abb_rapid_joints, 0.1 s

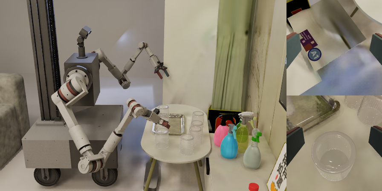R joints 127 -55 -80 -108 72 104 -21, 545 -334 128, 53 56 -64, 73 -69 0, 76. L joints -118 -54 79 -118 -66 106 14, 608 489 154, 51 -43 -74, -64 -77 1, 78. Torso joints 0. Base. Camera 444 -1883 867, -1 94 -34, 100 1 0
T_ROB_R: MoveAbsJ [127.3,-55.1,-79.7,-108.4,72.2,103.9,-21.4], vmax, fine, tool0;
T_ROB_R: g_MoveTo 76.5;
T_ROB_L: MoveAbsJ [-117.9,-53.9,79.0,-117.6,-66.5,105.9,14.5], vmax, fine, tool0;
T_ROB_L: g_MoveTo 78.1;
Set_torso [0.0];
Set_base [0.0,0.0,0.0];

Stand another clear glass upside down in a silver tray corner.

T_ROB_R: MoveAbsJ [126.8,-55.1,-79.6,-108.5,72.2,103.6,-21.7], vmax, fine, tool0;
T_ROB_R: g_MoveTo 78.2;
